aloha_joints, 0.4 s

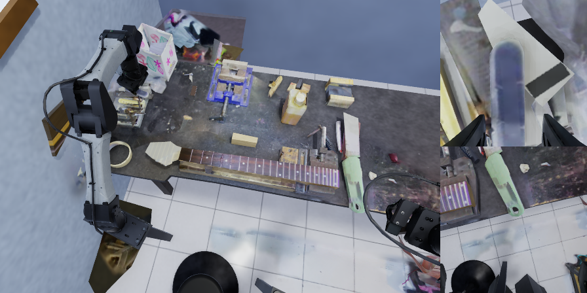R joints -13 77 98 -83 -6 -12, 276 -359 307, 49 -2 -87, 1 -100 2, 98. L joints 20 139 127 -74 -9 -71, 448 504 52, 0 17 -99, 100 3 1, 43. Camera 60 -26 804, 36 17 -92, 42 -91 0
[0.355, 2.433, 2.217, -1.292, -0.158, -1.246, 0.44, -0.229, 1.336, 1.715, -1.445, -0.096, -0.217, 1.00]

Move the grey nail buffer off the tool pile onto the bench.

[0.355, 2.473, 2.252, -1.320, -0.157, -1.244, 0.42, -0.229, 1.336, 1.715, -1.445, -0.096, -0.217, 1.00]
